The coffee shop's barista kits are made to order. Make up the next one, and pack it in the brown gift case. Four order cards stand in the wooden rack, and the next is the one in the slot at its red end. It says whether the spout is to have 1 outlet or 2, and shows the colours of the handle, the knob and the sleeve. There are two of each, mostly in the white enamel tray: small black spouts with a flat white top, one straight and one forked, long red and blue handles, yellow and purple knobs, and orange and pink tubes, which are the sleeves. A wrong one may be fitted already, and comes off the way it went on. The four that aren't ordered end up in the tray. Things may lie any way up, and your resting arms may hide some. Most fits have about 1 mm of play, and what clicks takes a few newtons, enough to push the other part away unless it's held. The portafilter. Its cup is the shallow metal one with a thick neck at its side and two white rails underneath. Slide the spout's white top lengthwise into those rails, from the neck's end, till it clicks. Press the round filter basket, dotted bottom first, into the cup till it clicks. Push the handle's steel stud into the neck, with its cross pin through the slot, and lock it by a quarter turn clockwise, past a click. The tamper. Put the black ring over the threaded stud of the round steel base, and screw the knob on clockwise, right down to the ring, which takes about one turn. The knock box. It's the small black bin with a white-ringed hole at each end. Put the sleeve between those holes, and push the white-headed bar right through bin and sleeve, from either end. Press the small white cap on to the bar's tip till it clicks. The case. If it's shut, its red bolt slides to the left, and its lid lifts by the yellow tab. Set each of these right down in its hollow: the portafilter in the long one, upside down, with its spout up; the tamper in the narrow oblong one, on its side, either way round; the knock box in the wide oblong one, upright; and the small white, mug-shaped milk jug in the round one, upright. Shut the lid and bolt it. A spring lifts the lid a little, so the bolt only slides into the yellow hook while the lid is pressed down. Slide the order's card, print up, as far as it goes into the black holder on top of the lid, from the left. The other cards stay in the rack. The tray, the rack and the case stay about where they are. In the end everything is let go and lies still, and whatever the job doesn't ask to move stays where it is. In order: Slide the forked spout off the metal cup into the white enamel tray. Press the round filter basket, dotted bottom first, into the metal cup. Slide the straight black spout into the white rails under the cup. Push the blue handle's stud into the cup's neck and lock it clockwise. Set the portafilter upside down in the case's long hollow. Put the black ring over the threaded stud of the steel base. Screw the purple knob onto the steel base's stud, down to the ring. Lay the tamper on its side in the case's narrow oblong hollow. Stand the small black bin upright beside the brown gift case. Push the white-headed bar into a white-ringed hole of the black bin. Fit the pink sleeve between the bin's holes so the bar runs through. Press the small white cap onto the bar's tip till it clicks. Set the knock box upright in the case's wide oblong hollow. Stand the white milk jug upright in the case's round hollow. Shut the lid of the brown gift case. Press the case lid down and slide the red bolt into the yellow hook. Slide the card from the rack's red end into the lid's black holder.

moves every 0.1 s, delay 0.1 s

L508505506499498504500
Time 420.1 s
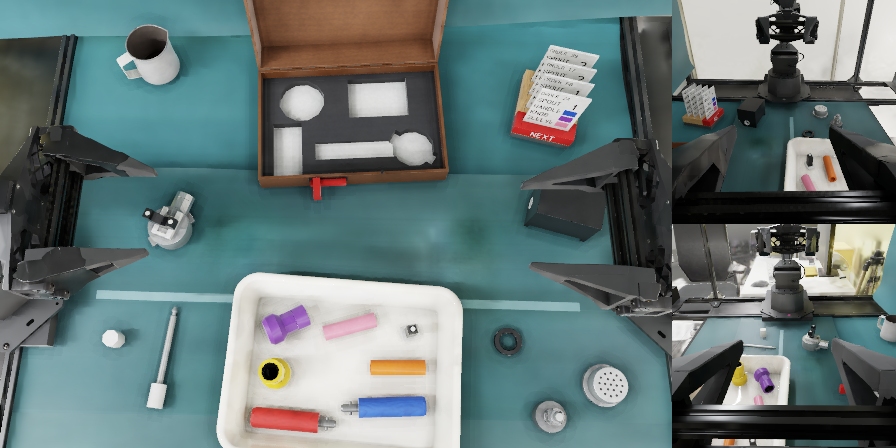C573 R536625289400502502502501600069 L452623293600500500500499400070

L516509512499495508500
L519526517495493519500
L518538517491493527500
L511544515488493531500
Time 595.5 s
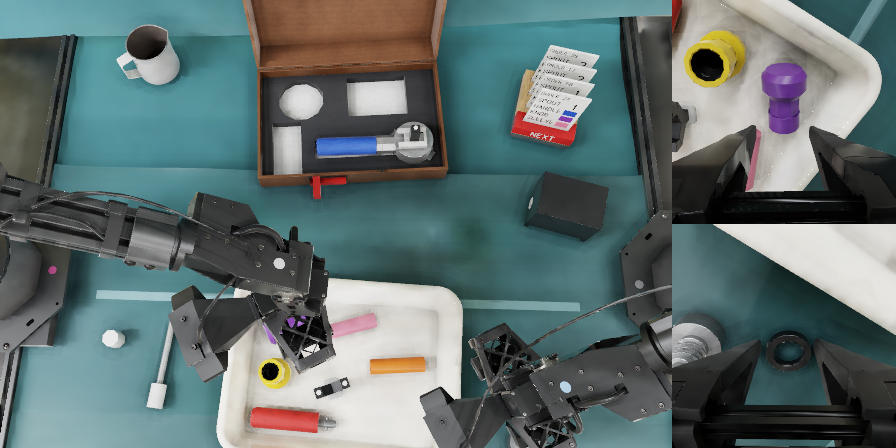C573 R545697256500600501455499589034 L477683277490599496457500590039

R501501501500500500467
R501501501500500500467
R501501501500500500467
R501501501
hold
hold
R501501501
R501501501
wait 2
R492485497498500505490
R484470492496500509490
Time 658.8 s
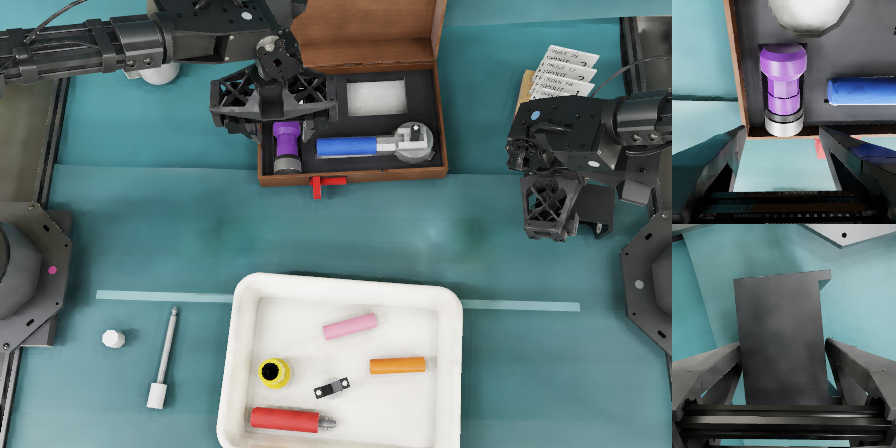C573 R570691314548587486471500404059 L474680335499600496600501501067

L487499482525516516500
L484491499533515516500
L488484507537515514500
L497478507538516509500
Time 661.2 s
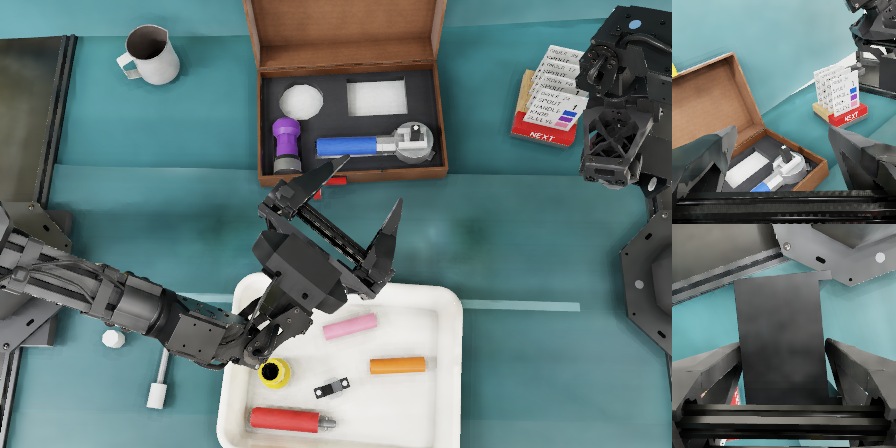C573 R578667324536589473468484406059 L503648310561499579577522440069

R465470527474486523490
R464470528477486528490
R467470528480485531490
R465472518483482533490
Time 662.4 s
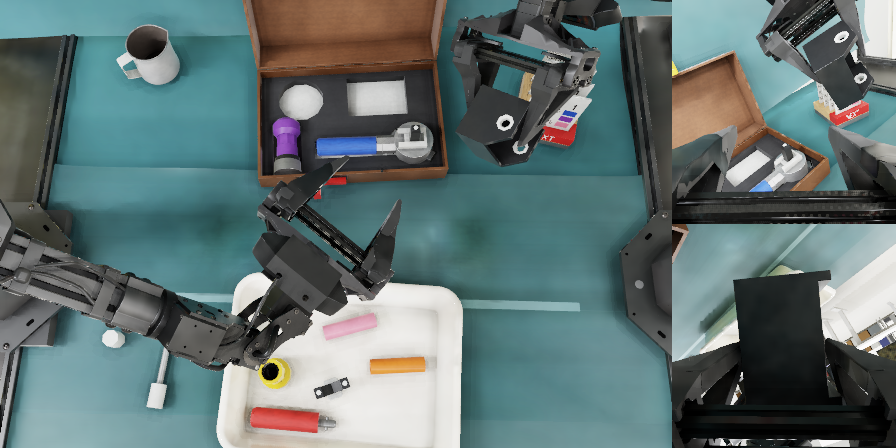C573 R533652322476565428575465444059 L502648310561499579577522441069

R434482461494493540490
R440474476497499540490
R445466491499505540490
R465473499499506526490
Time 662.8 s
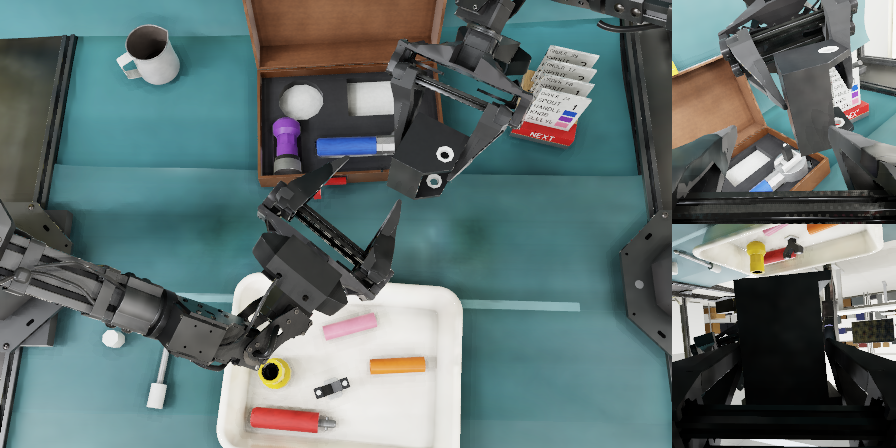C573 R512646314452545425585502448059 L502648310561499579577522441069

R483482499499503513490
R493488497500501505490
R496490497500500504490
R496490497500500504490
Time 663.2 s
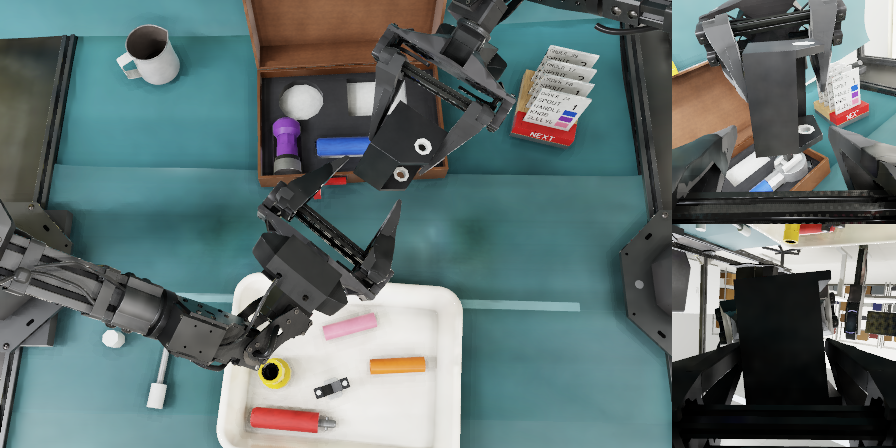C573 R509644315446541426583508444059 L502648310561499579577522441069

R497490497500499504490
R498491497
R498493497
R498494498
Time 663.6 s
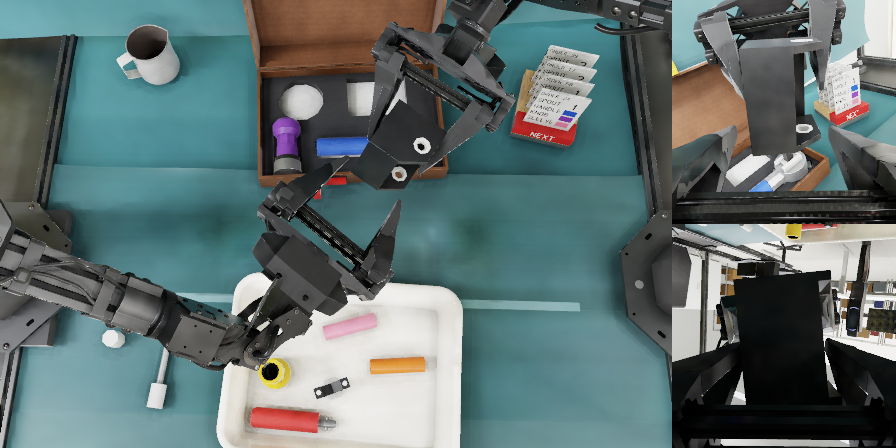C573 R508643314446539426583509444059 L502648310561499579577522441069

R498494498
R499495499
R499496500
R500498501
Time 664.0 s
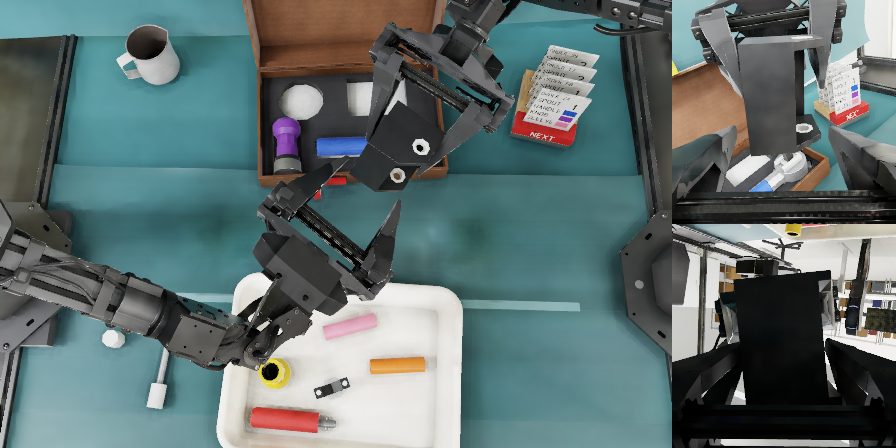C573 R508642314446539426583510445059 L502648310561499579577522441069

hold
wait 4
L503504513500497500500
L506510525500495500500
L511502527501496498500
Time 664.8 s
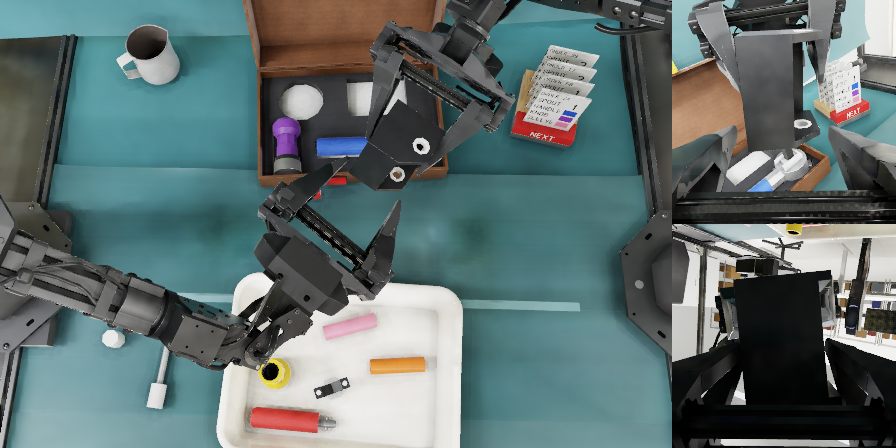C573 R508642314446539426583511445059 L503650312560499580578524442069

L515493524501498495500
R500500500500500499460 L515491515501501496500
R501500499500500499460 L513493512500501497500
R500501499500500499460 L510494507
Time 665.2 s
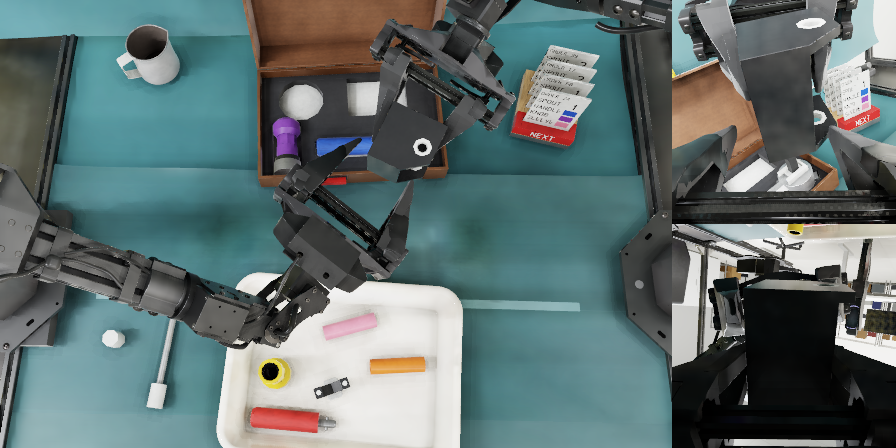C573 R508642314445539426583512445043 L507650316560497580578523442069

R500501499500500499460 L507494506499501498500
L505495505
L503496505
L502495504
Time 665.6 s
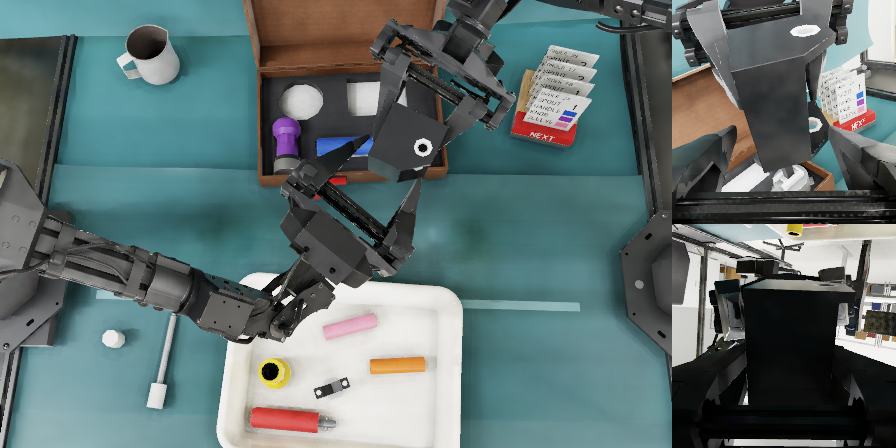C573 R508642314446540426583511445043 L508650317561497579577523441069

L502496505
L502496505499499498460
L501496504500499498460
L501497503500499499460
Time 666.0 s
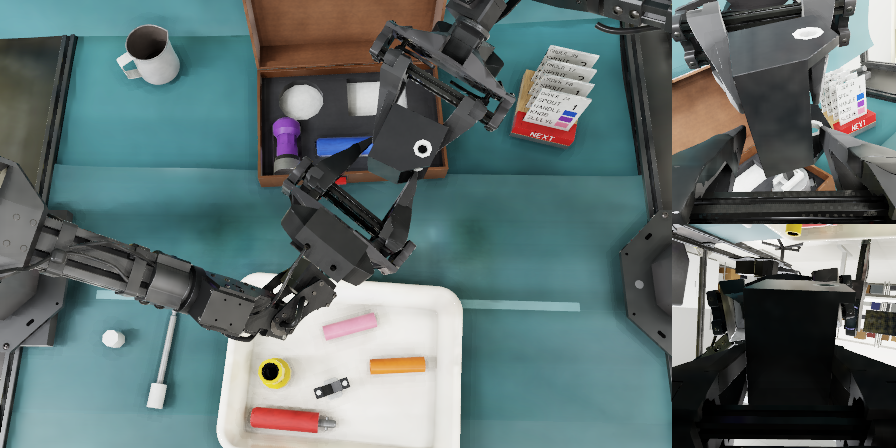C573 R508642314446540426583511445043 L508649318561496579578522441041

L501497500500500499461
L501498500500500499461
L501498499500500500461
hold
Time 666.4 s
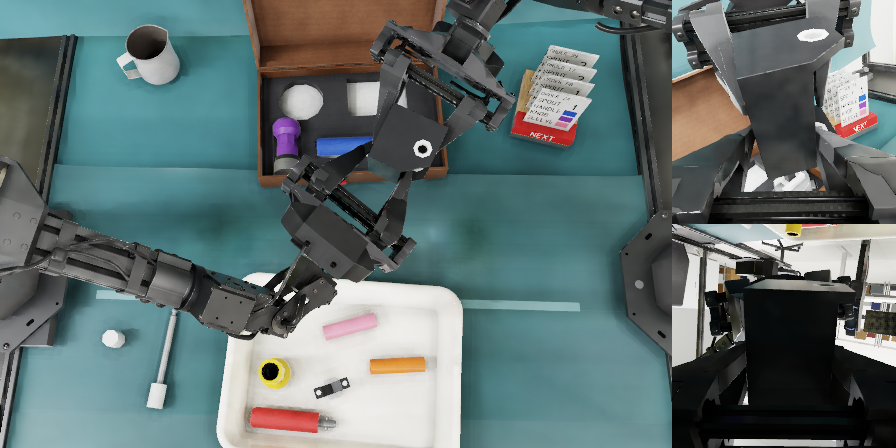C573 R508642314446540426583511445043 L508649318561496579578522441041

hold
hold
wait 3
R500500500500500500520
R500500500500500500520
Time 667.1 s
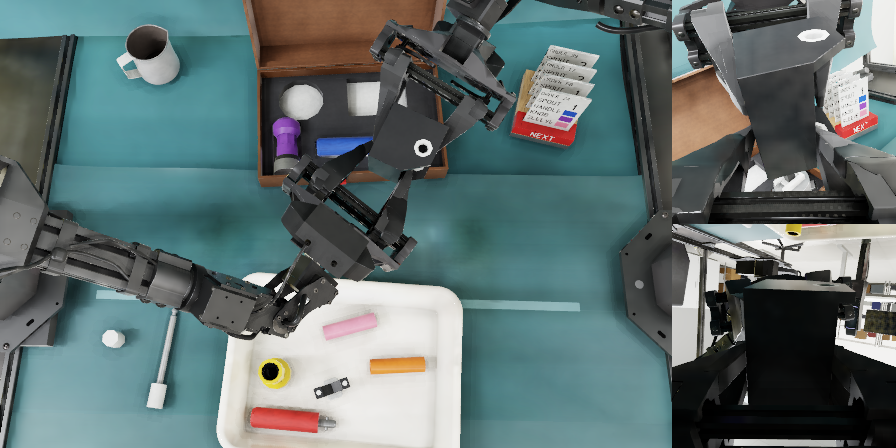C573 R508642314446540426583511445045 L509649318560497580578522442040

R500500500500500500517
L499502498500501500466
R504495521501505502500 L499502497500501500468
R509489541503509503500 L499502497500501500468
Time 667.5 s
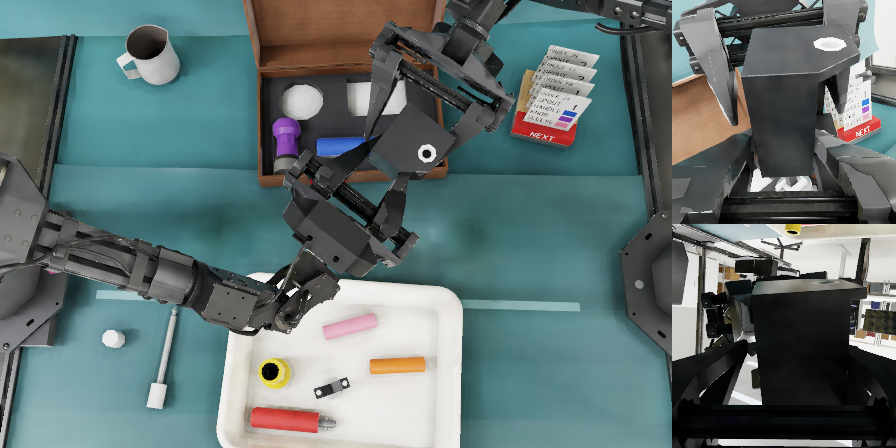C573 R508641314446539426583511445062 L509648320560496580579522442033

R518483552503508503500 L499502497500501500469
R528479557502507501500 L501503491
R528482538500501499500 L502503484500504502472
R525486520498497498500 L504504481500505502472
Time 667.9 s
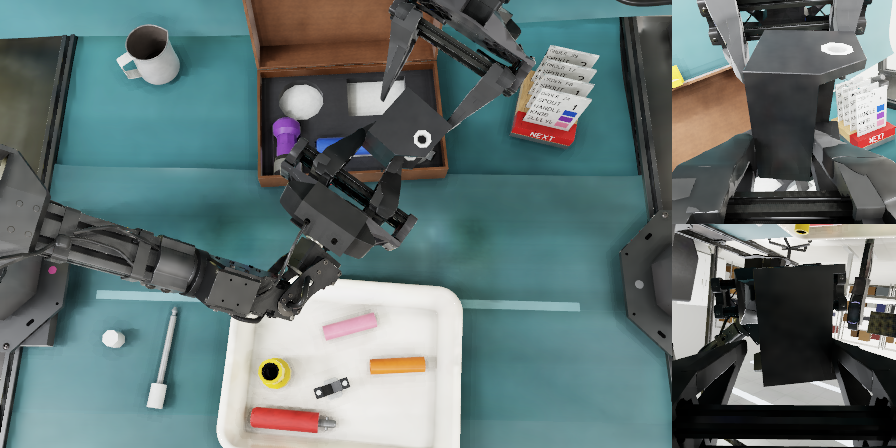C573 R514636325444540427582513444063 L507648324557495582581520445029

R516492511 L504504482500505502473
R508499502 L498502504
R502501501 L494502524500494500490
R501501501 L494501524500494500490
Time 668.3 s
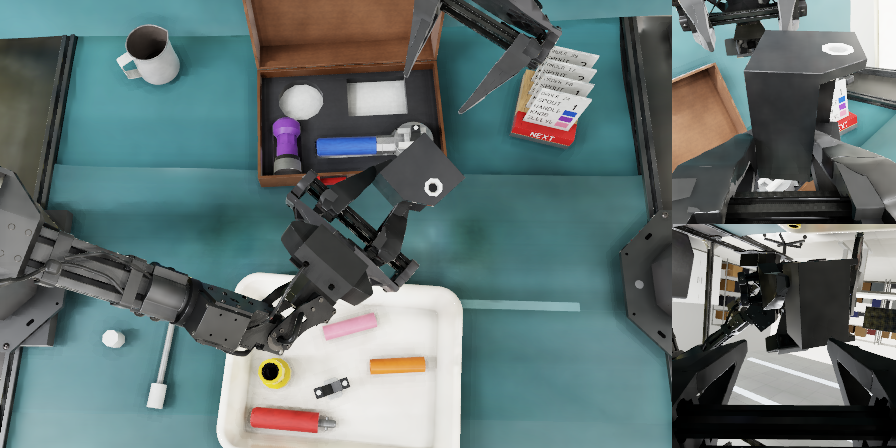C573 R518634328445539426583512445063 L510648315564496577576522439029

R501501502 L496500514499496499490
R501501502 L499501504
R501502501
R500502501
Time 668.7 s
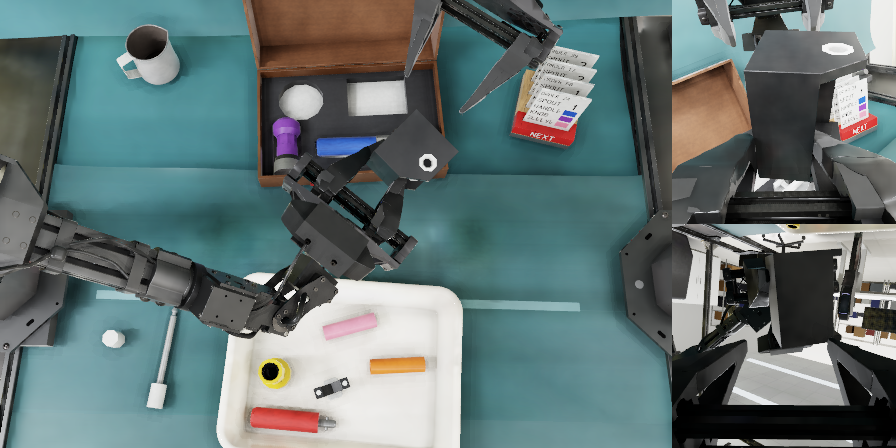C573 R518634328446539426583512445063 L509648318561496579578522441029

hold
hold
hold
hold
hold
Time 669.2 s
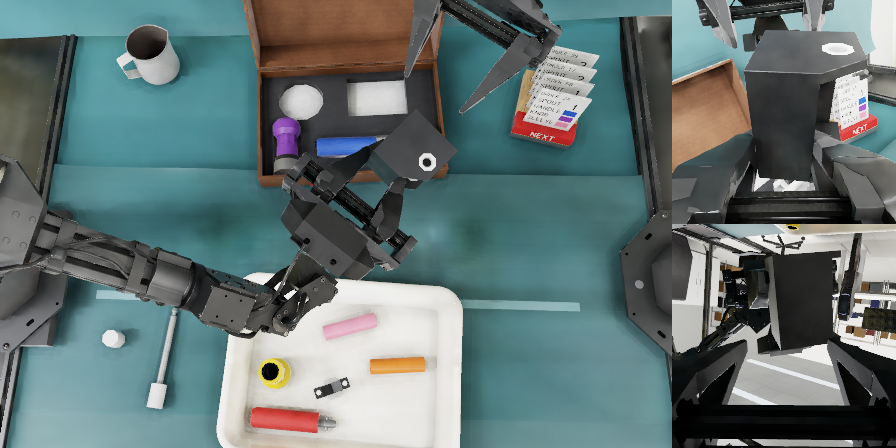C573 R518634328446539426583511445063 L509649318561496579578521441029

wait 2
L502494496499500497490
L504489491497500495490
L497491494487494487490
L489495497477489480490
L483499500472485476490
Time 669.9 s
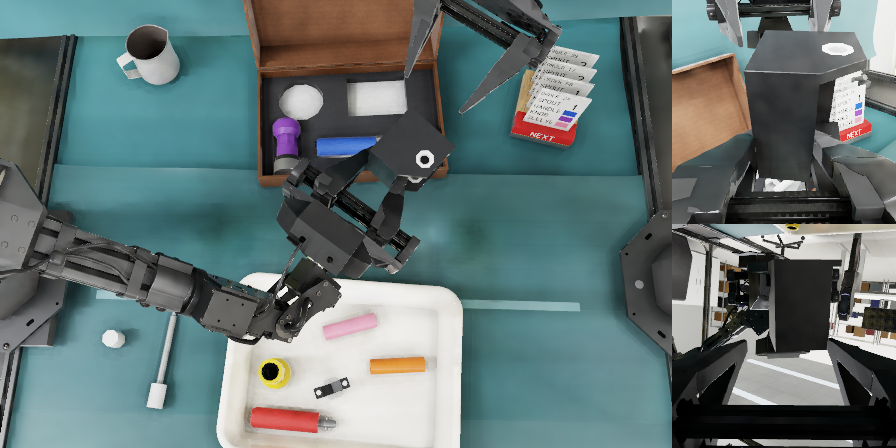C573 R518634328446539426583511445063 L507648317555500584584503445029

L481500500472483476490
L480500496472482476490
L480500492472482475490
R491497485503496502500 L480501488473481476490
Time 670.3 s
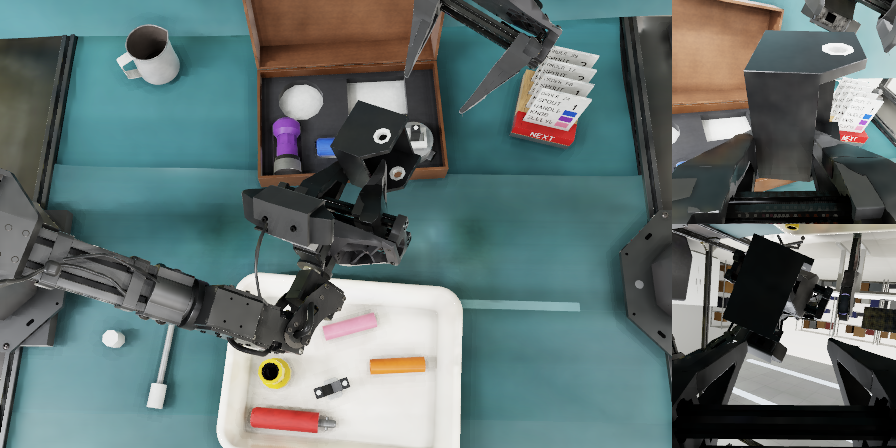C573 R518634328446539426583511445063 L500653317537517591588462471029

R482493470505491505500 L480503485473480476490
R463492467516491514500 L477508486476479480490
R449491470525494523500 L475513490478479483490
R448504482527499524461 L484506494486487490490
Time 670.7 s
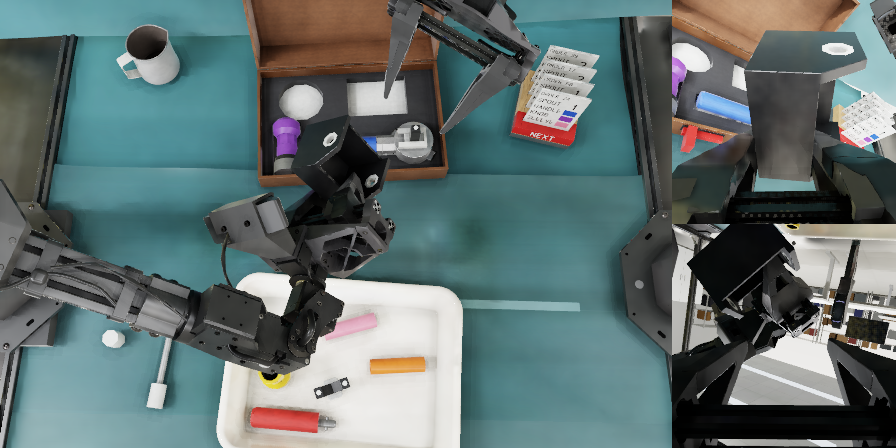C573 R508634320446543428584529455063 L491659313519537591578438509029

R453515490525502522461 L494498497494495496490
R463513506523504521475 L500492498498499498490
R471509517522506520493 L501491499
R484505515514505512500 L502491499
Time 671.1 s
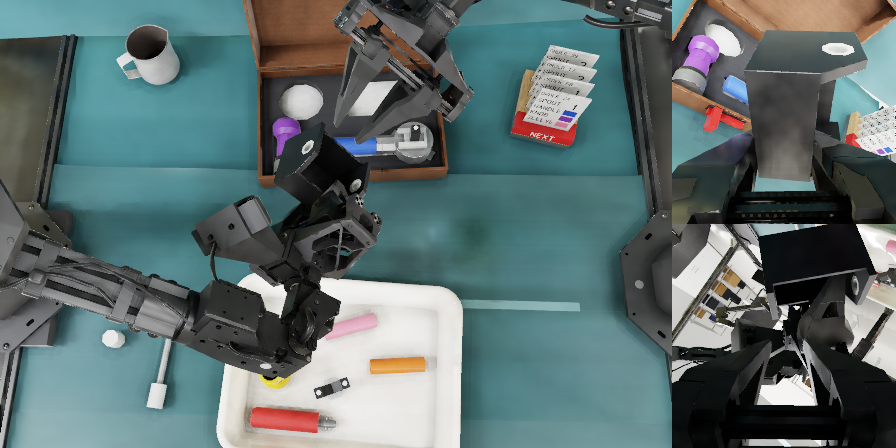C573 R494638320432546444570563467024 L489660312515542590576437517029

R493504506506503505500 L502491499
R499503500 L502493499
R500502498 L501495499
R500502498 L501498500
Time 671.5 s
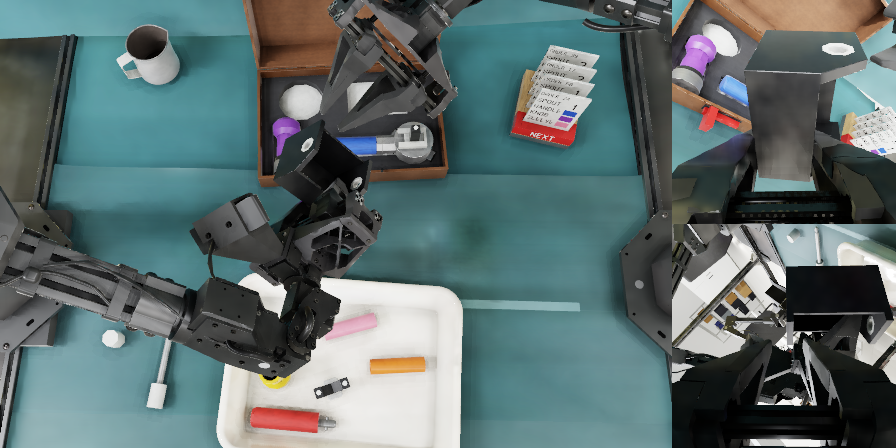C573 R492638323428546448567567468024 L489659312516542589574436517029

R500501498
hold
R500500498
R500500498
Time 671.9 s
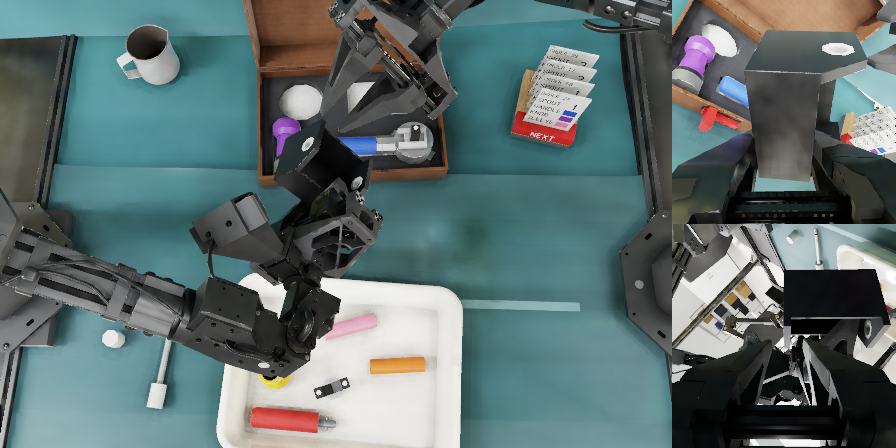C573 R492639323428546448566568468024 L489658312516542589575436517029

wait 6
R495505489499497499500
R490510478498495498500
R485513480499497498500
R482513488500500499500
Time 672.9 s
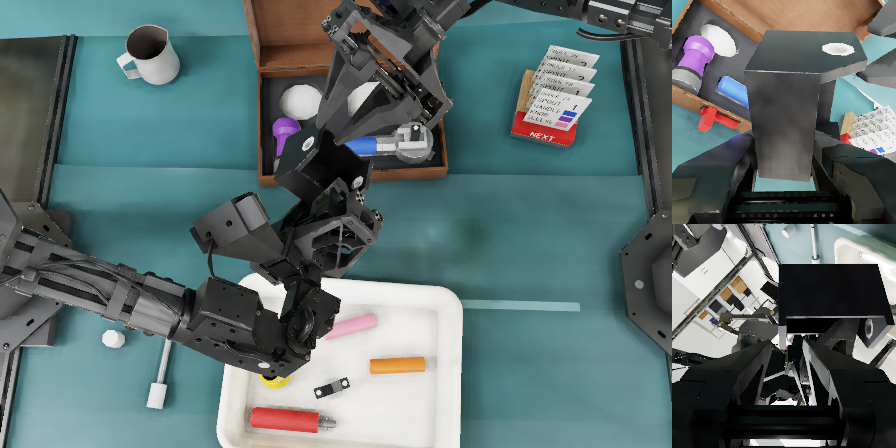C573 R490641317431547445568567471024 L490658312516542589575436517029

R484509499501503500500
R487505504500503501500
R491502505500503501500
R494501505
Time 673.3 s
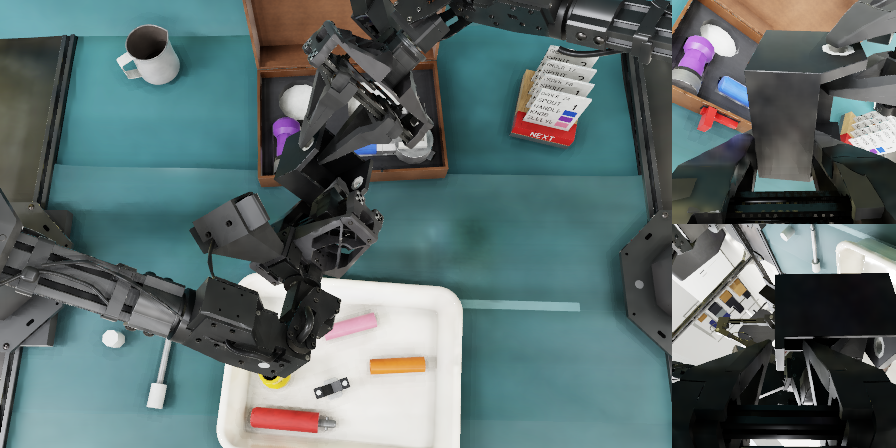C573 R486643316429547447567567469024 L490658312516542589575436517029

R495500504
R496500503
R497500503
R497500503
R497501503500500501476
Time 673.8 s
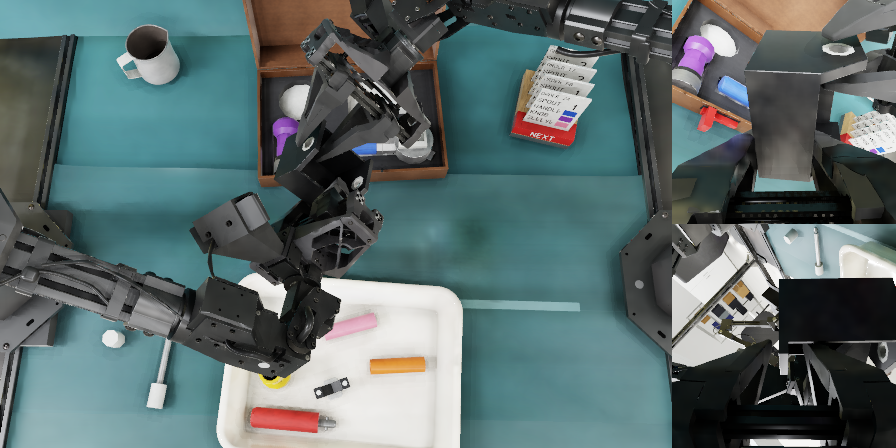C573 R485643316429547448567567468024 L490658312516542589575436517029

R498500502500500501476
R499499502501501501489
R500501501501500500495
R500500501501500500495
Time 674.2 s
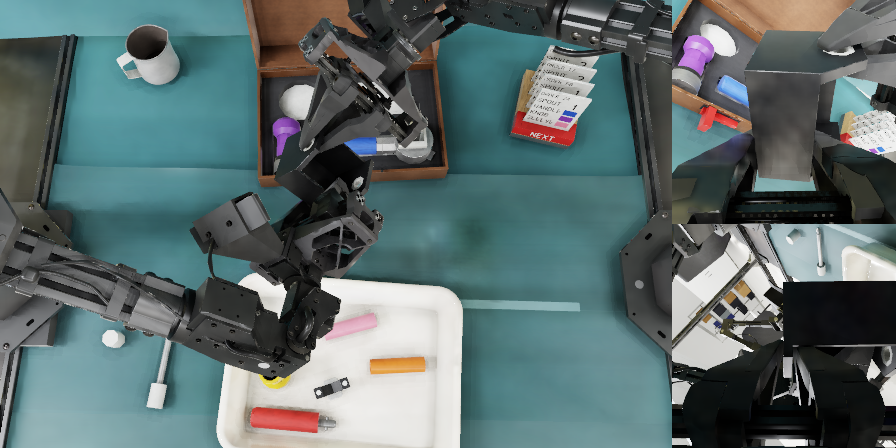C573 R485643316428546448567568468006 L490658312516542589575436517029

R500501501500500500495
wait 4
L500500500500500499525
L500500500500500499525
L500500499500500500520
R501498500
R501498500 L503495481499504498500
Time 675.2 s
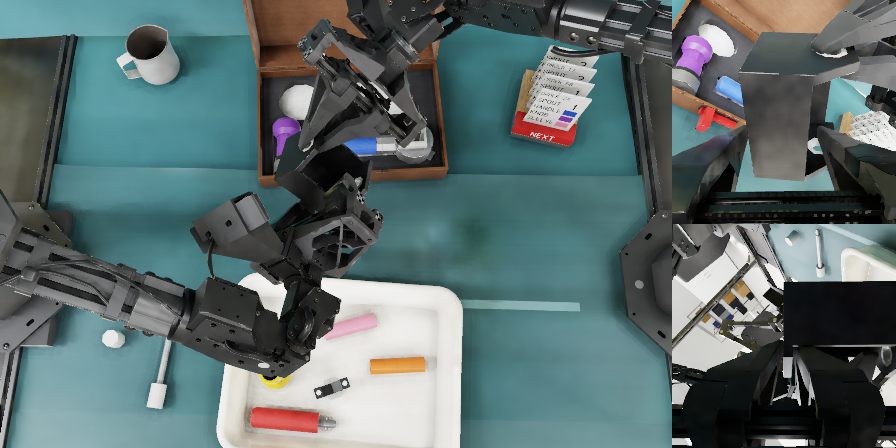C573 R485644317428546448567568469006 L490658312516541590574435516052

R501498500 L507488463498508496500
R500498499 L498482452498507498500
R500498499 L487480453498503500500
R499511493499498496495 L470487465496502507500
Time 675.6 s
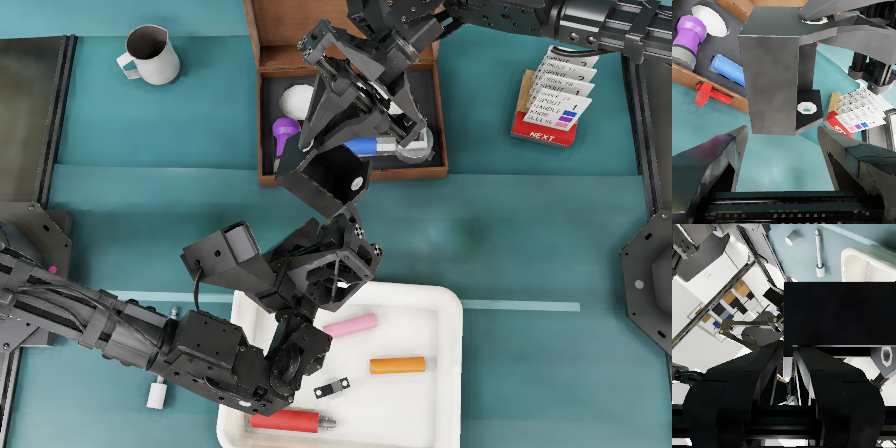C573 R485644317428546447567568469006 L489653299524542587574434512052

R498523486499496493495 L458496475494502512500
R511546478500491481495 L451516475488508519500
R525561473501486471495 L448533471483512524500
R539567477504485464495 L446541466479516525500
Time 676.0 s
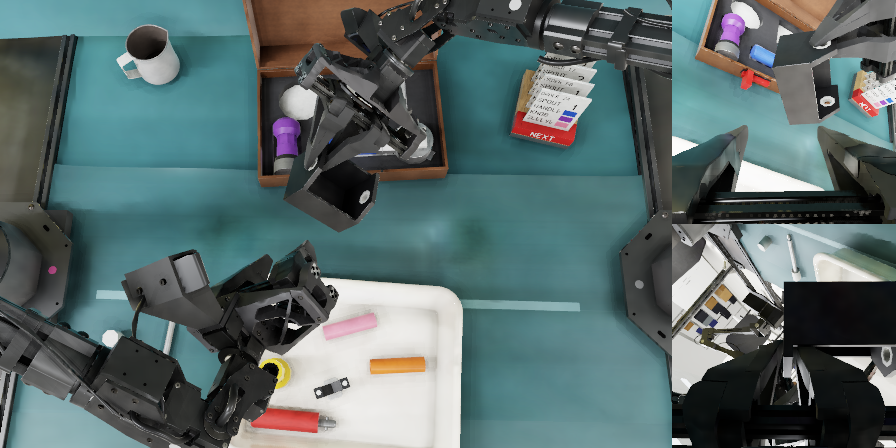C573 R488656311443558442581553475006 L475654289522558578586450513052

R546566484507486462495 L444542465478517525500
R551562495509489462495 L441539465478516523477
R554558503510491462495 L439538465478516522477
R541540508510494473495 L436536466478515520488
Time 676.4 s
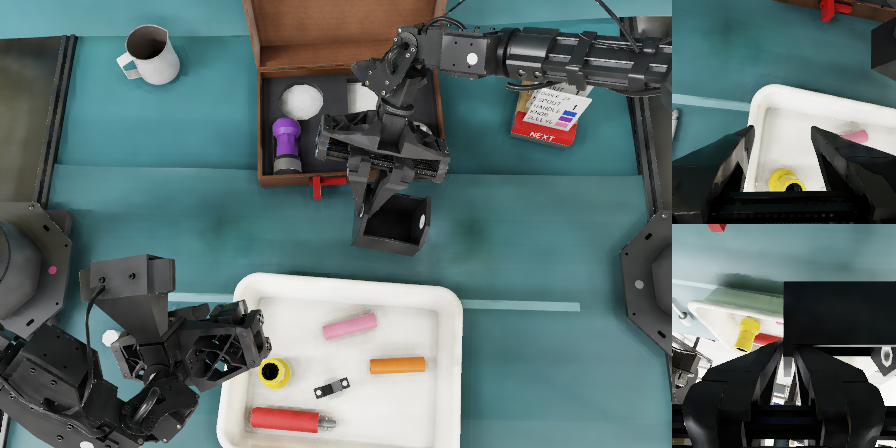C573 R505678309484581443599513490006 L456666276518582554597477503030

R526524510509496484495 L435535467478515519500
R513512506506498493495 L441544474482511521500
R507507501502499496495 L447553480485507522500
R505505498 L470543484488504513500
